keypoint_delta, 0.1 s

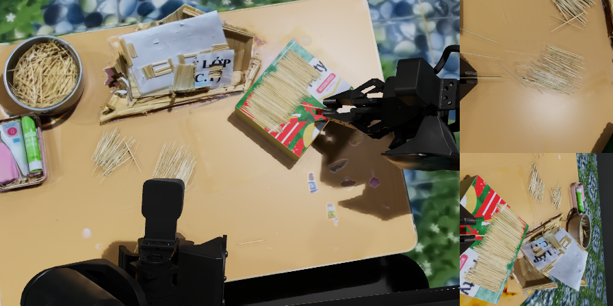R 149 945 244, -85 52 12, 14 0 99, 9. L -81 993 56, 3 93 36, 100 0 -7, 0. Camera 1013, 0 98 19, 100 0 0

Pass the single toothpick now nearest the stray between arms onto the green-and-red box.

R484479491503503471496502481 L505478507513499498514499504
